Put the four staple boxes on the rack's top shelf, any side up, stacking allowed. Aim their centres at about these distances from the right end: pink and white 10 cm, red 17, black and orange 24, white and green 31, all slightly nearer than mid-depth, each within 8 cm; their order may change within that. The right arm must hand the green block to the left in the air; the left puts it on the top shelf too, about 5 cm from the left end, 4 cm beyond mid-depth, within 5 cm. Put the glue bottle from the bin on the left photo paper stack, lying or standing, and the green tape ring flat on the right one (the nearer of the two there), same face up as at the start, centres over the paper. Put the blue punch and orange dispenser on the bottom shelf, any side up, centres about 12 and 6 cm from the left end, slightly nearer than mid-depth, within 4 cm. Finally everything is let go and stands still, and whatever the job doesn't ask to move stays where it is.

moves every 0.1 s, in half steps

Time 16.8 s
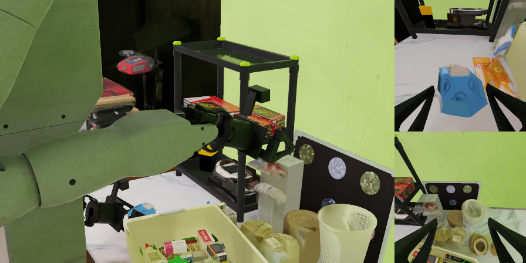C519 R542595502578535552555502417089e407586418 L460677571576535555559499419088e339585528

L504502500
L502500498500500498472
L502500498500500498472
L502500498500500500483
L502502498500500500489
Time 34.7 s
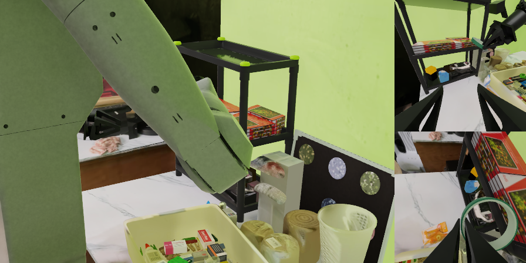C519 R496617584496570571593477528008e501577436 L443620603599510509509500400058e305549573

R525454578496478480493e560458587
R519466551499488488493e537472555
R514478523501496494493
hold
R495510492
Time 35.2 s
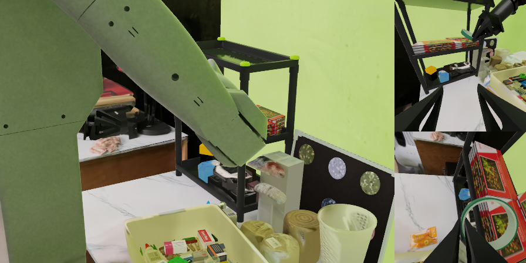C519 R499611594495570571589471535008e509572447 L443620603599510509509500400058e305549573

R500506496
hold
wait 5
R527502510489500493493
R548504516483498487493
R558496525485500485493
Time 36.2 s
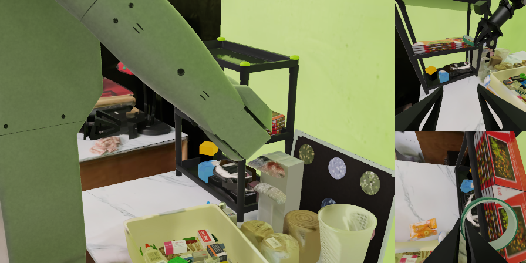C519 R504616592498578563587471539008e511570450 L443620603599510509509500400058e305549573

R551482532493500487493
R530492525491498493493
R518502517492498495493
R517506511493500495493
R513500509496500496493
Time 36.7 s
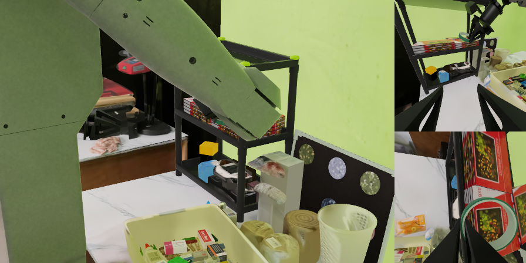C519 R512615597503581558585467541008e516564457 L443620603599510509509500400058e305549573

R509502509
R509502511498500496493
R509506511e510486517
R507506511498498498493e512486517
R511506507
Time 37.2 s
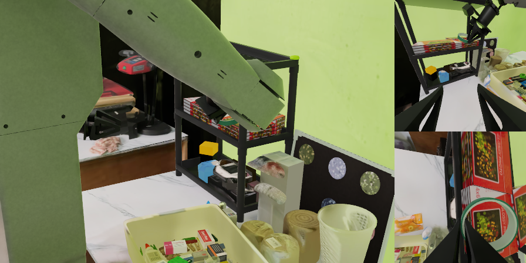C519 R514615599504582556584466542008e517562460 L443620603599510509509500400058e305549573

R508504503498502498516
R498504502500500500516
R498504502500500500514
R498502500
hold
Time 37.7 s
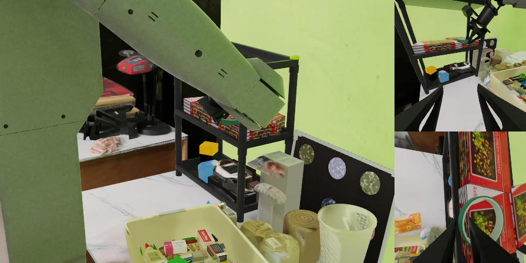C519 R515616599505583556584466542023e518562460 L443620603599510509509500400058e305549573

R496500500
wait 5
R498492500
R500482498
R483468485506500503500
R463458471513500509500
R441474443520502516500
R422504417522502522500
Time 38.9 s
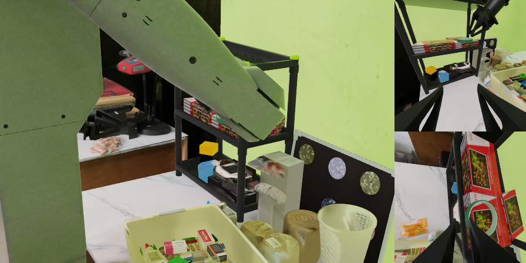C519 R507606595500576565586467538023e516565451 L443620603599510509509500400058e305549573

R422550388512506525511
R432578371504510524511e450538366
R450592366500512522516e452524368
R466596366496512520511
R475594374494514519516
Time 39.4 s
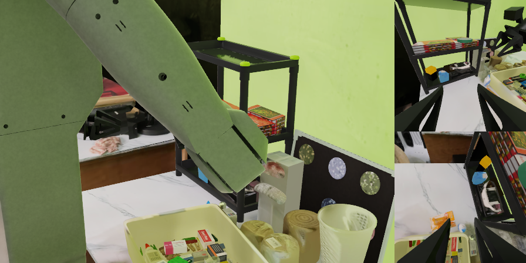C519 R493625567492573568594482530044e504573422 L443620603599510509509500400058e305549573

R475590380495514516511
R468586382498512518517
R467590380496512518512
R472596384493510517515
R477598394495510514509
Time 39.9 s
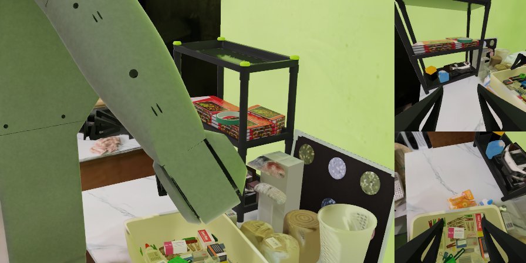C519 R485645541487572568598497522068e494572402 L443620603599510509509500400058e305549573

R490596431495508508506
R495592462496504504500
R503562492
R501532508
R499510510
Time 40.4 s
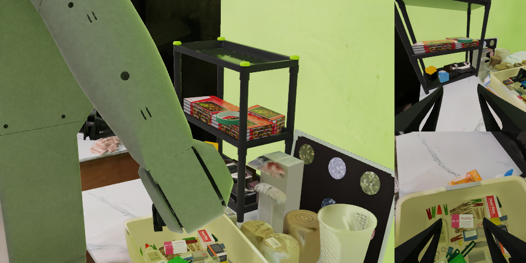C519 R484662532487574566598501518072e490574399 L443620603599510509509500400058e305549573

R500502504
R504500502
R504500502
R504500502
R504498500
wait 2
R500522504500498496500
R498544504497496492500
R494554503
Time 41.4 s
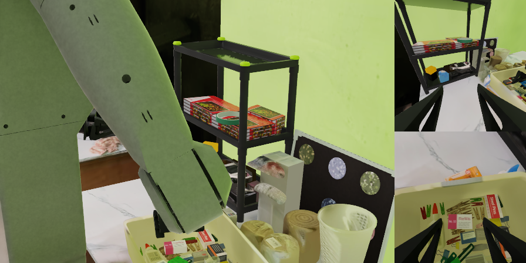C519 R485668533488575566598498520072e489575401 L443620603599510509509500400058e305549573

R490548505
R496540502
R500536500
R498526500
R496522500
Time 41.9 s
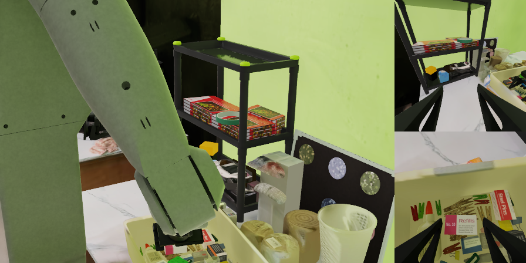C519 R485676533489575566598497520072e487578405 L443620603599510509509500400058e305549573

R496516500
R496514500
R498508498
hold
R496500500500500502474
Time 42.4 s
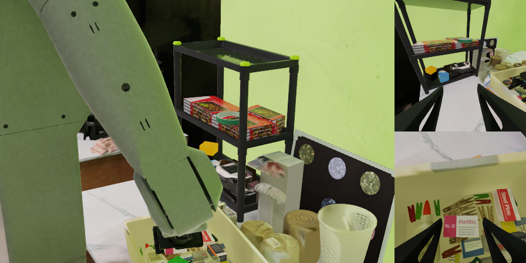C519 R485678533488575566598497520066e487579406 L443620603599510509509500400058e305549573

R498502498500500502474
R498502498500500500485
R498500500500502500491
R500500500500502500491
R500500500500500500491
R498490500
R500478500
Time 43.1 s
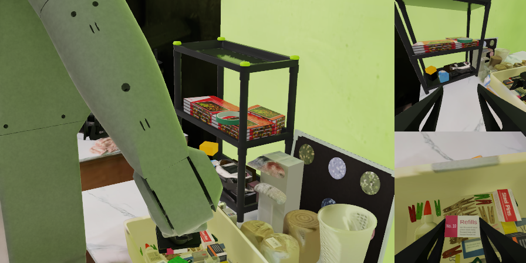C519 R484677534488574566598498521056e487578405 L443620603599510509509500400058e305549573

R503454494
R507436489
R517428482
R515428483
R507454489
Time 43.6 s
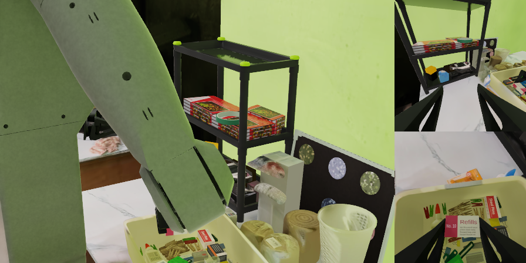C519 R485662532488574566598498521056e490574399 L443620603599510509509500400058e305549573

R504482496
R506502495
R502500498
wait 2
R502478498
R503454494
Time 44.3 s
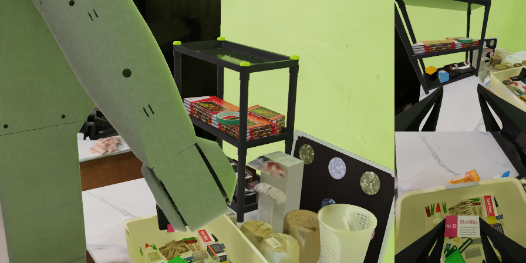C519 R485659531488574566598498521056e491572398 L443620603599510509509500400058e305549573

R508408505504498502490
R525378512
R536366539508494501490
R540364565512490501490
R545370574512492501490
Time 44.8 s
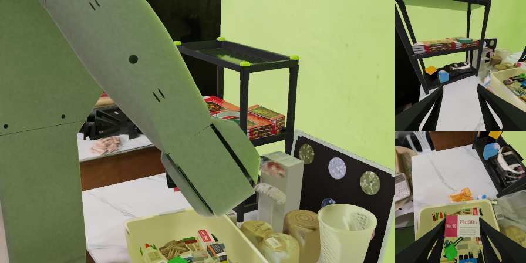C519 R491632538484571568597499524056e499566396 L443620603599510509509500400058e305549573

R539370577510492503490
R531368578512490503490
R535370577512490503490
R537370575512490503490
R537370577512490501490
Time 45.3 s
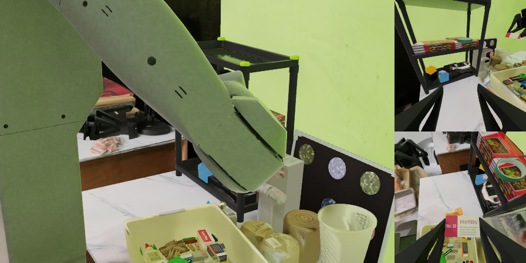C519 R500602555476565572595501531056e510563408 L443620603599510509509500400058e305549573

R535368577512492501490
R535368577512492503490
R535368577510490503490
R539372577510490503490
R546376584510492501490
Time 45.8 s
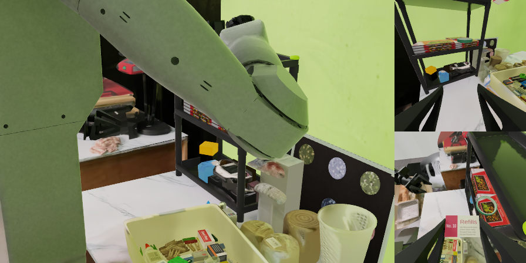C519 R508571573468558575592501538056e521558426 L443620603599510509509500400058e305549573

R548384588508492501490
R563422601502494498490
R576454614495496494490e551436622
R584498615489498493490e543434623
R588522613483498491490e531434628
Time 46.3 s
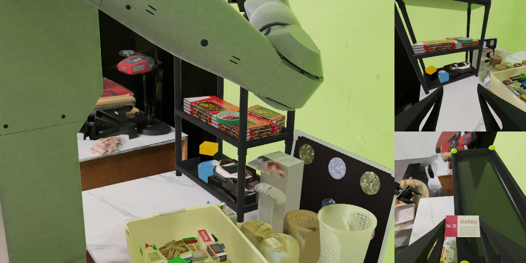C519 R524561595466561572591502541056e530548449 L443620603599510509509500400058e305549573

R576544592481500490490e520448609
R550556570483500487490e508462588
R515538535492498495490
R501524512
R498520500
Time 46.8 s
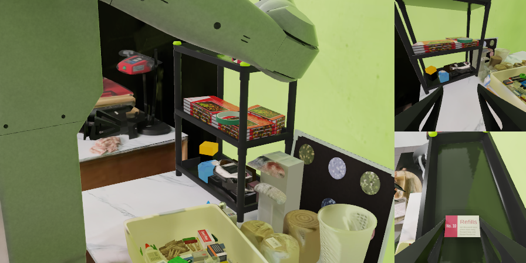C519 R531570607469569566591501542056e532542465 L443620603599510509509500400058e305549573

R504518496
R502510498498500498517
R502502498500500498517
R500502498500500498513
hold
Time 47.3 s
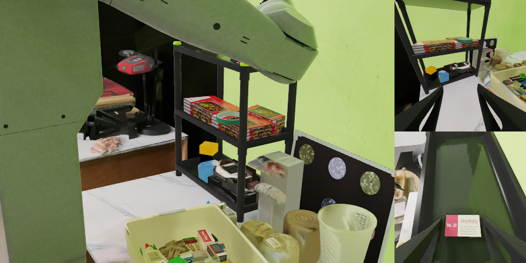C519 R532572607469569565591501542071e532542464 L443620603599510509509500400058e305549573

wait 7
R502486500502500502500
R500472500
R491446489508500505500
R480426478513498507500
R451432440517498509500
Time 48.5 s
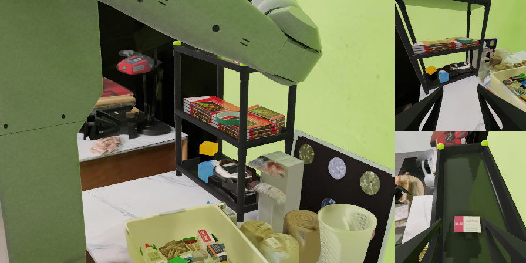C519 R529560604468563570591499542071e532543458 L443620603599510509509500400058e305549573

R429454406517500507500
R413510381511502507500e484542365
R419556379505504508500e474540362
R443594399500506502500
R465618419496508496500
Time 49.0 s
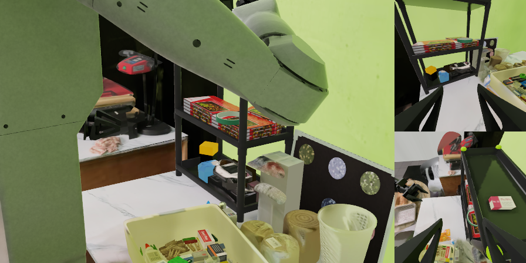C519 R513566580469557577592498539071e528551432 L443620603599510509509500400058e305549573

R480636435491510493493
R479638444489510493493
R479638448490510495493
R483636449491510493500
R485636449491508493495
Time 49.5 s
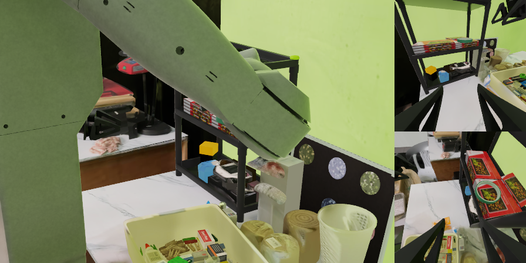C519 R509598568481564575595493531061e519559419 L443620603599510509509500400058e305549573

R489642445489510493500
R489640447489512493495
R485640447489510493500
R481640447490510495500
R485640449491510493500
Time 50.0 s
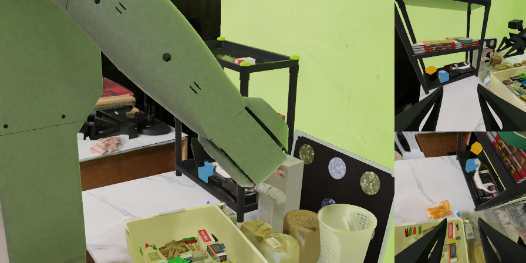C519 R507632555493571570597487523055e510565412 L443620603599510509509500400058e305549573

R484638453492508495495
R480636460492508495495
R486614479496506498500e455540512
R487596493e462536521
R490564501
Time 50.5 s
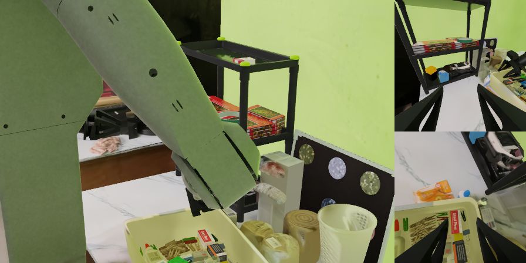C519 R505661547499574567597485518049e500573412 L443620603599510509509500400058e305549573

R494540505
R499514506
R499502506
R498500504
hold
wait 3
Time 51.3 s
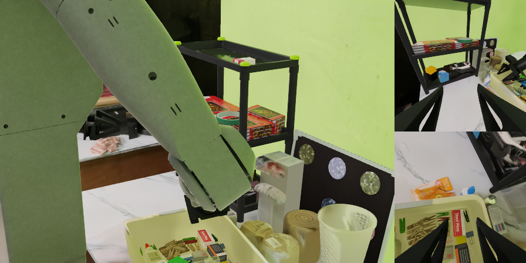C519 R504664547499574567597485518049e499574414 L443620603599510509509500400058e305549573

hold
hold
hold
R500522498
R499546494
R497558492
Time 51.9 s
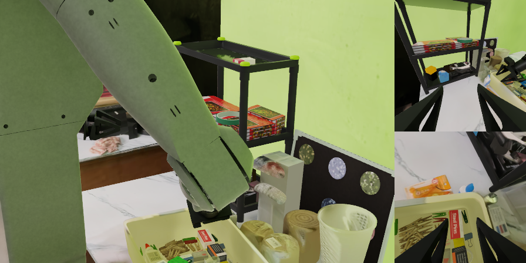C519 R506669547499573568597484518049e498575416 L443620603599510509509500400058e305549573

R493556495
R492546497
R492538499
R492528499
R494522499
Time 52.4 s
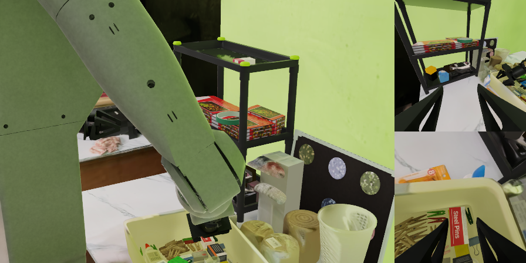C519 R506678547499573568597484518049e496578420 L443620603599510509509500400058e305549573

R494516499
R496514498
R496510496
R494506497
R494504499500500500471
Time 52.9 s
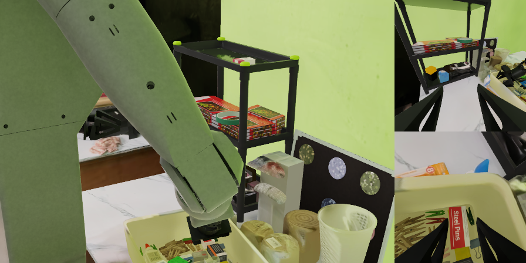C519 R506680547499573568597484518043e495579421 L443620603599510509509500400058e305549573

R494504497498500500471
R494504497498500500483
R496502498500500500490
R496504496500500500490
R496502496500500500490
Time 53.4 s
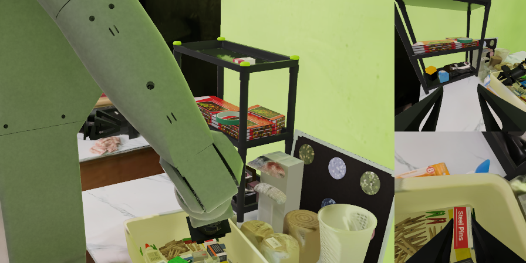C519 R506680547499573568597484518031e495579421 L443620603599510509509500400058e305549573

R496492496
R496480496
R497456494
R505436490
R511424485
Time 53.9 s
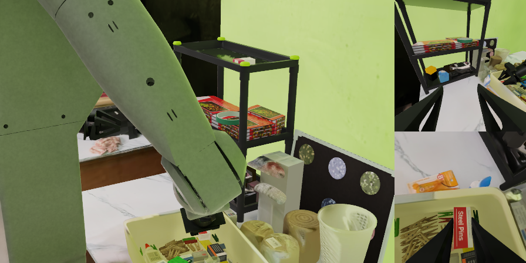C519 R502672546498574567597485520031e497577416 L443620603599510509509500400058e305549573

R515422485
R513450491
R510478497
R512498499
R508496503
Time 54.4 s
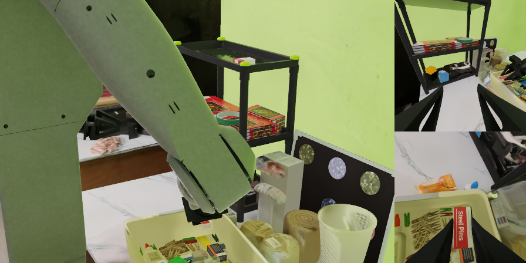C519 R503664544499574567597485519031e499573410 L443620603599510509509500400058e305549573

R506494503
R506494503
R506498503
R506498501
R502498502
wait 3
R500476498
R499454494
R499406506502496502490
R507378511502496500490
R511362539506494501490
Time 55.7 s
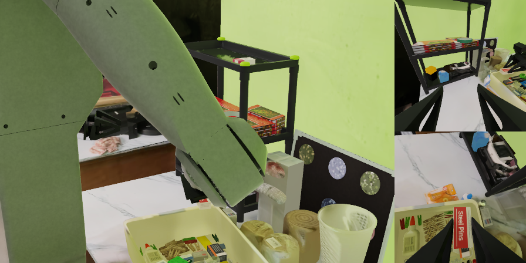C519 R502646546497573568597486520031e503569408 L443620603599510509509500400058e305549573

R508362564510492503490
R503368576510492505490
R497370579510490505490
R493368579511490507490
R497368579510490505490e525496552
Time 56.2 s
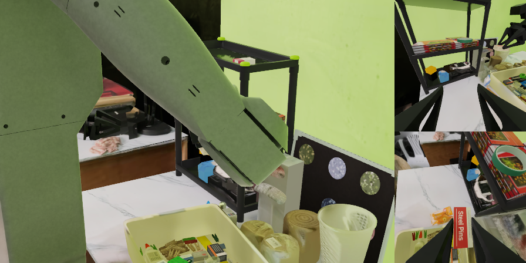C519 R504615562489568572596489525031e511565415 L443620603599510509509500400058e305549573

R501368578510490505490e525496558
R497370579510490505490
R495370577510490505490
R495368577510490505490
R497364579512492505490
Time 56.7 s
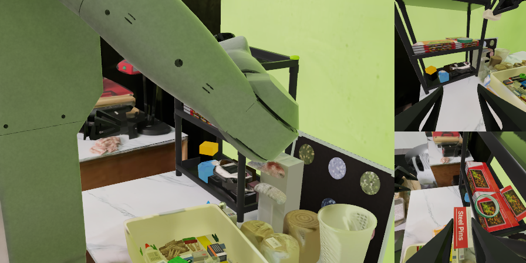C519 R504584580480561576595491531031e518562431 L443620603599510509509500400058e305549573

R497366579510492505490
R501374584508490505490e542456591
R510380589506490503490e547444598
R544412607500492498490e546432612
R565440623495496494490
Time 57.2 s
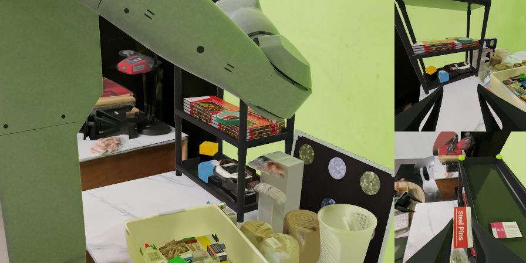C519 R508559600473558577593494537031e527552452 L443620603599510509509500400058e305549573

R579488626489498493490e529424628
R579522620485498491490e517426625
R564548585483498489490e508444596
R549558558483502487490
R512546525490498495490
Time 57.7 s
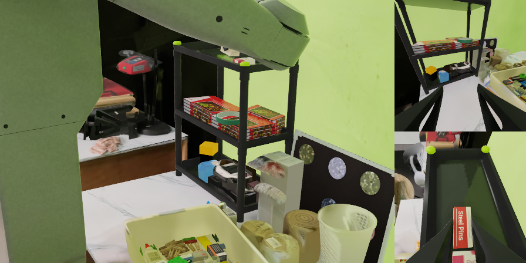C519 R522567621477569569592492539031e530539475 L443620603599510509509500400058e305549573

R499536508
R500522500
R504516498
R502510498500500498517e506492497
R500504500500500498517e506492497
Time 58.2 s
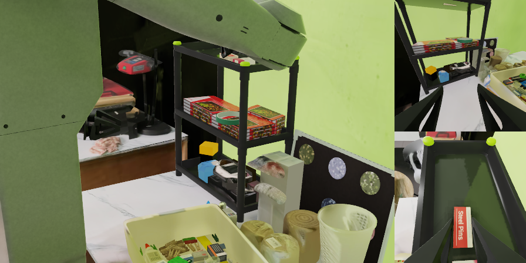C519 R521572622477570568591492540039e529540477 L443620603599510509509500400058e305549573

R502504498500500500513
R506496499
hold
R502504498
hold
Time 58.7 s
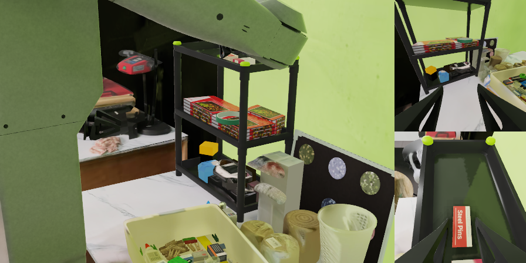C519 R522571622477569568591491539046e530539476 L443620603599510509509500400058e305549573

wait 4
R500486498
R500472500502500502500
R489444487508500505500
R478418476513500507500
R450430436517500509500
R429456404517500509500
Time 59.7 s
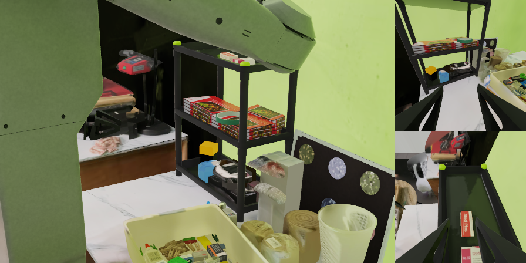C519 R516553615475560576592490538046e532540467 L443620603599510509509500400058e305549573

R413504375511488509500e509532373
R418540367505480508500e511516371
R443558373502466500500
R461566377501456494500
R476588386497452490500
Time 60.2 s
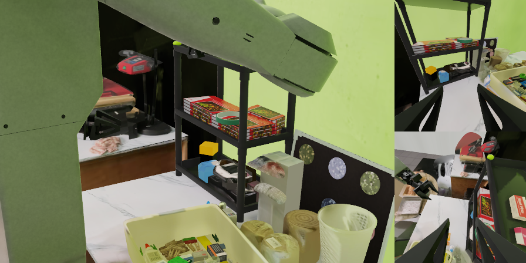C519 R497566585452557567577491563046e534542442 L443620603599510509509500400058e305549573

R483596395495452490500
R481596399493450489500
R482592405495450488500
R478592406497450490500
R477596404495450490500e492510481
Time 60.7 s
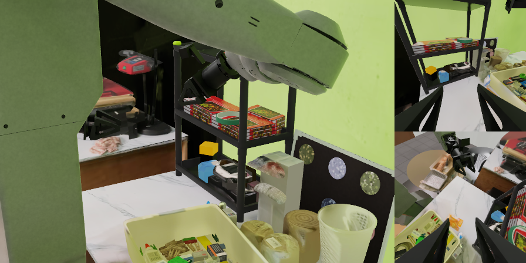C519 R490591559433564537539489591046e535540432 L443620603599510509509500400058e305549573

R475598400495450490500
R475600402495450490500
R471602398493448491500
R471600402493448491500
R471596404495448490500e474540496
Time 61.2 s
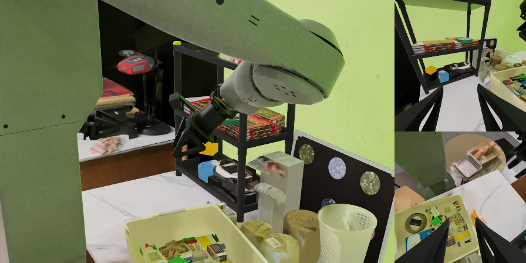C519 R485616533431572501493492599046e533543430 L443620603599510509509500400058e305549573

R470598406495448490500e465552495
R459604401493448495500
R457608395491446493500
R466602409495452492500e457556494
R471600422497456494500e449564492
